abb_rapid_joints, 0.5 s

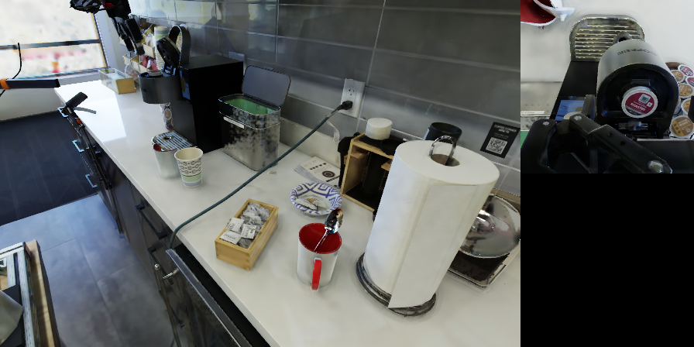R joints 27 19 20 -75 -16 102 44, 539 449 374, 22 2 -98, -6 100 1, 88. Camera 250 -591 534, 52 67 -53, 79 -61 1
MoveAbsJ [27.1,19.2,20.0,-74.5,-15.9,102.4,43.8], vmax, fine, tool0;
g_MoveTo 87.8;

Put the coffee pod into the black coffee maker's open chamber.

MoveAbsJ [27.3,19.8,20.0,-73.8,-16.0,101.9,43.8], vmax, fine, tool0;
